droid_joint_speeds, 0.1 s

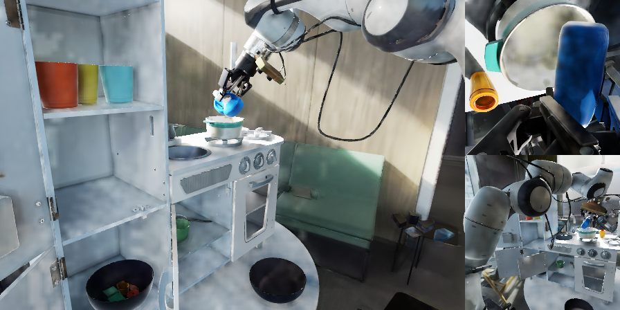R joints -25 30 11 -67 25 114 -30, 777 -134 597, 40 36 -84, -17 93 32, 42. Camera 46 472 672, 72 -64 -27, -66 -75 4

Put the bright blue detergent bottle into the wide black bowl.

[-0.14, -0.61, -0.07, -0.82, 0.08, -0.08, 0.03, 0.98]
